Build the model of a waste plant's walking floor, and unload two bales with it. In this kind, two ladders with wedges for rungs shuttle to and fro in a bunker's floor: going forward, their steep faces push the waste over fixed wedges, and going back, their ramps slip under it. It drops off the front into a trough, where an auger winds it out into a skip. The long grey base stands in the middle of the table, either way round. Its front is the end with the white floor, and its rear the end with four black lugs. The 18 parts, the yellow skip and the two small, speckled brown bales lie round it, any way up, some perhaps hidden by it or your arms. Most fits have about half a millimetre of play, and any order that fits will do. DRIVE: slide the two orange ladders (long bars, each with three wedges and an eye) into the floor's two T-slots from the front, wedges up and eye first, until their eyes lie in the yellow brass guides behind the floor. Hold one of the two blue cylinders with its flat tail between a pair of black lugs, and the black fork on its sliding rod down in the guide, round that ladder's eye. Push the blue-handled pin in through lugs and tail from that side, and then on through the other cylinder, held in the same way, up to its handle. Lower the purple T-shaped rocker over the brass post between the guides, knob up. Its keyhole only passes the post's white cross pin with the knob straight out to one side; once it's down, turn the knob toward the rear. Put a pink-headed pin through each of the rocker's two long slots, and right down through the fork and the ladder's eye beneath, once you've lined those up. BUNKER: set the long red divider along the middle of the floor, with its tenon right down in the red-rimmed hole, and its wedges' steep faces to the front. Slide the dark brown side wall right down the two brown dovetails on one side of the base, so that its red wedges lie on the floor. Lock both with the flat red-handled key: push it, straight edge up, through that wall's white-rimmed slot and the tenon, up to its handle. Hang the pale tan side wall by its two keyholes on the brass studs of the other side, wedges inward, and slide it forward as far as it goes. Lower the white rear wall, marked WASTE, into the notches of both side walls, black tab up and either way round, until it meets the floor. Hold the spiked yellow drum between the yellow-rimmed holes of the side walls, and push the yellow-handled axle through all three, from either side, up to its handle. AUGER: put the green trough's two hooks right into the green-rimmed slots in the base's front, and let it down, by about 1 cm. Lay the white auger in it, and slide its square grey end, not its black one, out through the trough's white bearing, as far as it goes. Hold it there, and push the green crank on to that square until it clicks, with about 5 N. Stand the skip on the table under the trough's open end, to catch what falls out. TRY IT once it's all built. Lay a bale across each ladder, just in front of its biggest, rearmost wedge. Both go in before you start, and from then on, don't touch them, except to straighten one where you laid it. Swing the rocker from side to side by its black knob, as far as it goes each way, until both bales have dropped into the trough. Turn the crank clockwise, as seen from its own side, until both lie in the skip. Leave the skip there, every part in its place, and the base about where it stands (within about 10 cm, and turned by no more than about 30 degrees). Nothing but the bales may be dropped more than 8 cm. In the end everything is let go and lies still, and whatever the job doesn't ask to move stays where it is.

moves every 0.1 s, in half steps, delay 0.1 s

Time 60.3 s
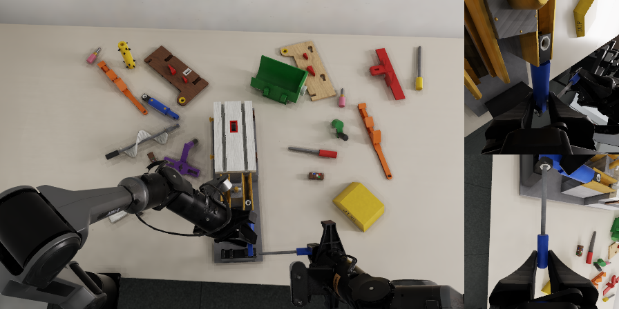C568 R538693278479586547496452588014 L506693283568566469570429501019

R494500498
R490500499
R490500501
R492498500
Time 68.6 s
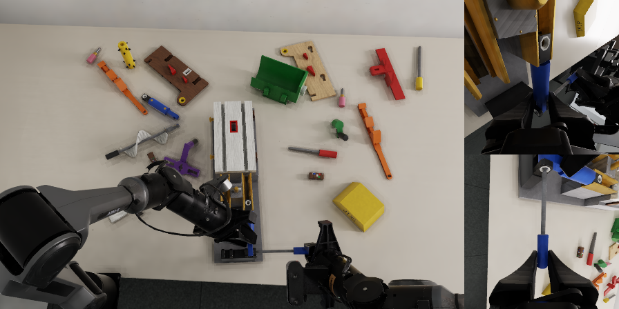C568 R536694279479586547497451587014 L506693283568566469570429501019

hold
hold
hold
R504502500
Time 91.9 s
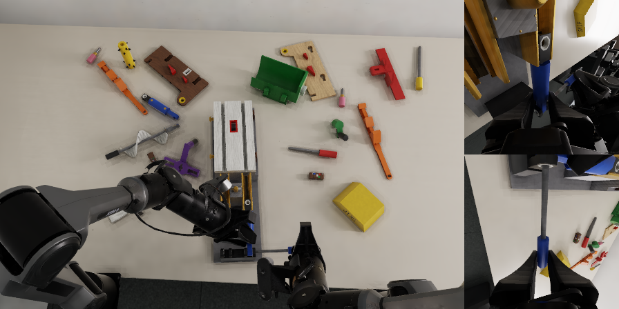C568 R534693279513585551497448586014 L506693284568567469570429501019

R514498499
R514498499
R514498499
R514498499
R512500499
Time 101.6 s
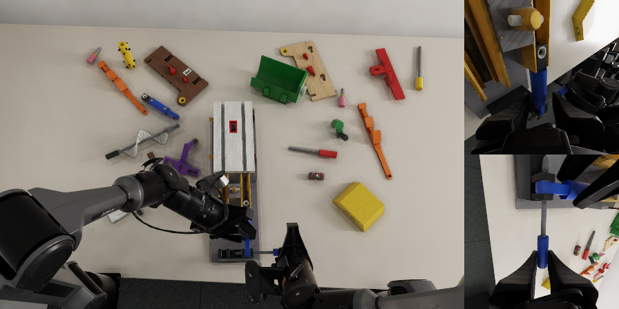C568 R526693278504587549496451587014 L504691286568568472571429500032

R490500497498508500490 L471462518492496504500
R492500496500508500490 L473456527488492507500
R492502498500506500490 L479452549483484517500
R494502498500506500490 L480454567481480525500
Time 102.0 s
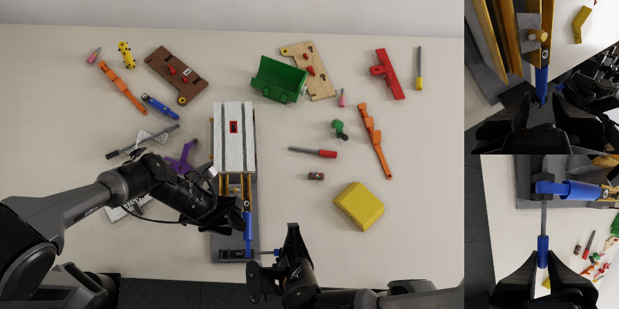C568 R526693278504587549497451587014 L499686290566569472573432504032

R494500498500506500490 L487466553485484521500
R494500498500506500490 L483476557487480525500
R494502498 L479484565488478529500
L483488555489480525500
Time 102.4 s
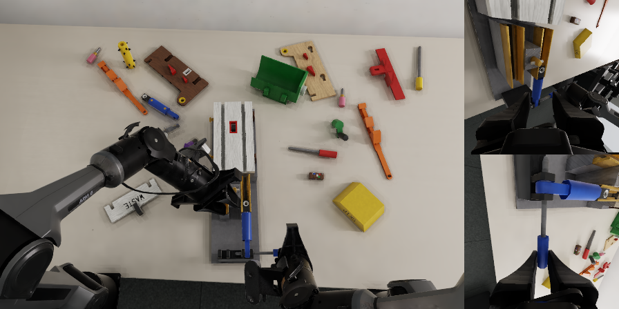C568 R526693278505587549497451587014 L496680300560576474580442516032

L479494563491478524500
L476496569493476526500
L479498561493478524500
L478500567495476524500
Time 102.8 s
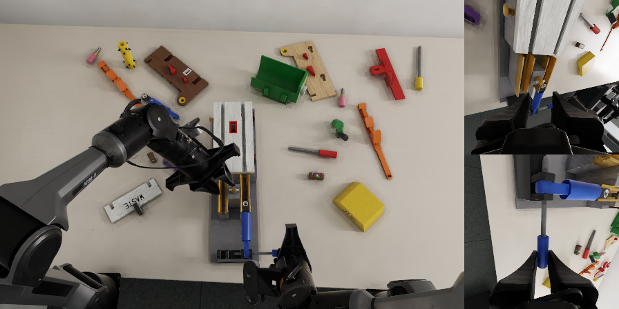C568 R526693278505587549498451587014 L493679310552583479584454528032

L474502571497476526500
L476502567499478524500
L474502571499474524500
L470504576501474524500
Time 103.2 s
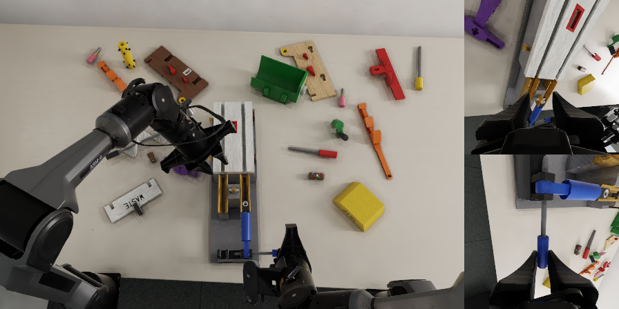C568 R526693277505587549498451587014 L489679321543589485586465538032

L472504572501474522500
L468506574503474522500
L464508576505474524500
L464508574505474522500
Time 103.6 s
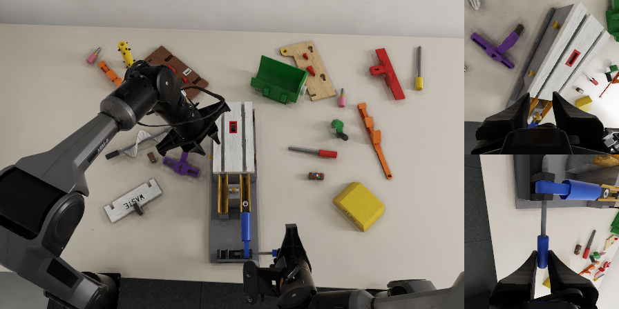C568 R526693277505587549498451587014 L484679333533594493583474549032

L460510576505474522500
L458512578505472522500
L458514576507474522500
L454516575507474522500
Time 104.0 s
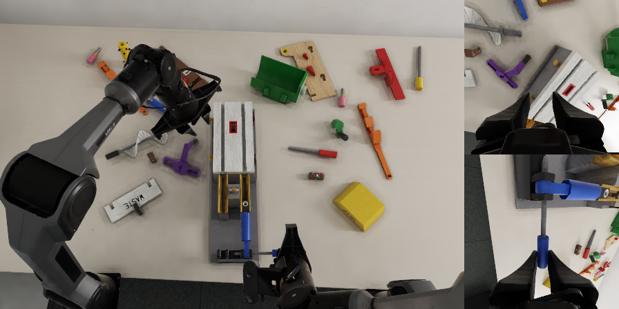C568 R526693277505587549498451587014 L478681345522598501579482559032

L450518575507474522500
L448518575507472522500
L444522573509474522500
L440526571509474522500
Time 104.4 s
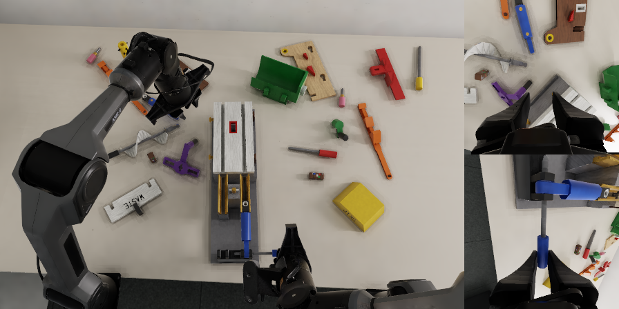C568 R526693277505587549498451587014 L470684357510599508572487568032

L438526569507476522500
L455520550505482516500
L454522542505484516500
L454526535503484516500
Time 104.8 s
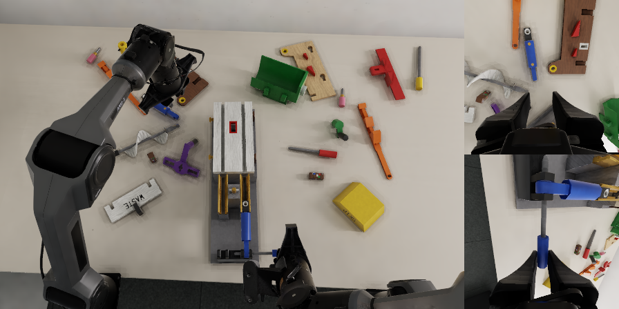C568 R526693277505587549498451587014 L461687367498599512565492575032

L454528535503484516500
L460526532501486512500
L469518526501490510500
L477518517500492506500
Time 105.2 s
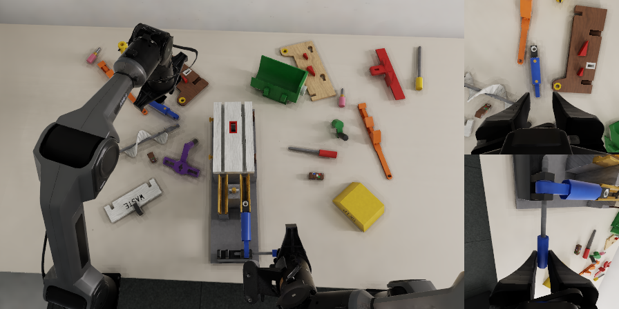C568 R526693277505587549498451587014 L455692371490599513561496579032

L482520509500494506500
L486520507498494504500
L488522505498496504500
L490524503
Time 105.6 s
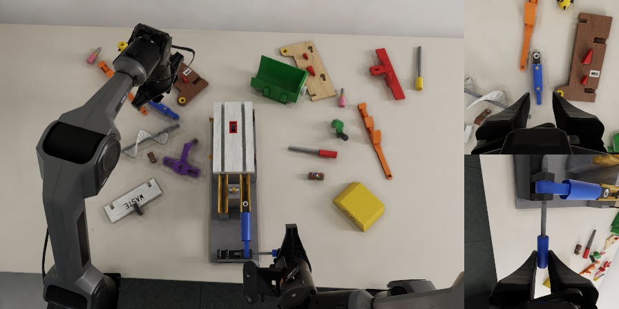C568 R526693277505587549498451587014 L452694372487598512559498581032

L490524505498496502500
L490524505
L490520505
L494514504
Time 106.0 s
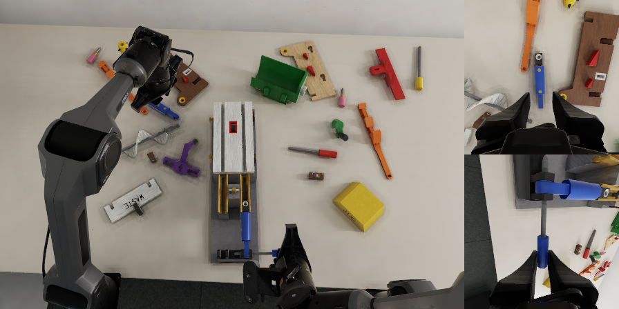C568 R526693277505587549498451587014 L451696372486598510559500581032

L496510504
L498508504
L498508504
L498508504
L498506504
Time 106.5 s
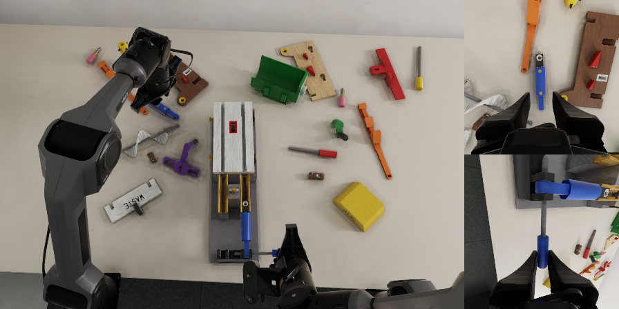C568 R526693277505587549498451587014 L451697372486598510558500581032

L498504504
hold
hold
hold
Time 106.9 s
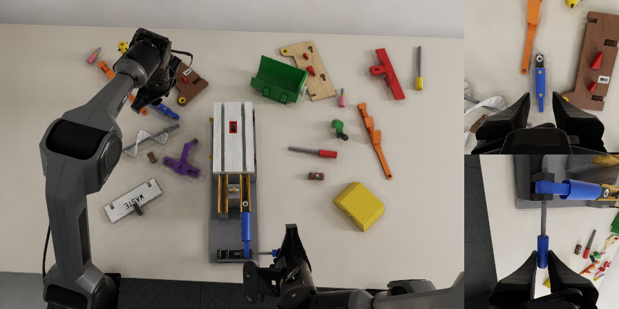C568 R526693277505587549498451587014 L450698372486598510558500582032

hold
L496516502500500502500
L494534504
L494532504
L494536500496500502500
L494534498
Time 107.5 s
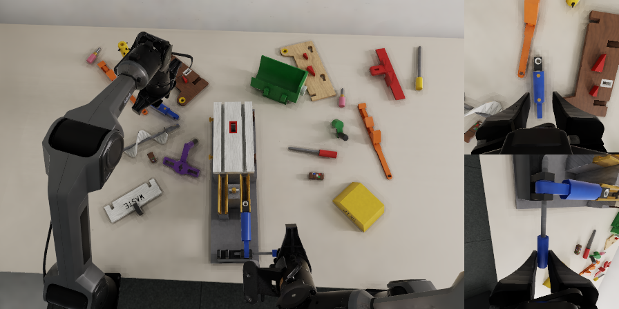C568 R526693277505587549498451587014 L450702373485598511558500582032

L496526498
L496522500
L496520498
L496522498
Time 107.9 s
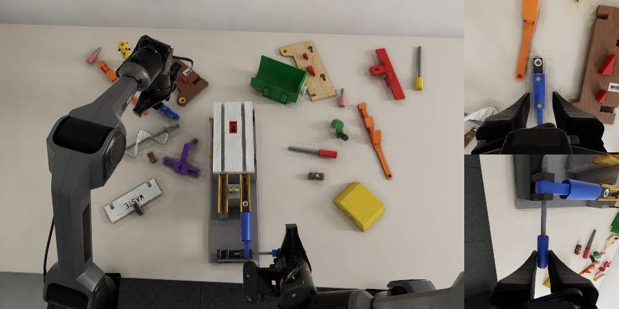C568 R526693277505587549498451587014 L449705374485598510558501582032

L496524496
L496524496
L496522496
L496518496
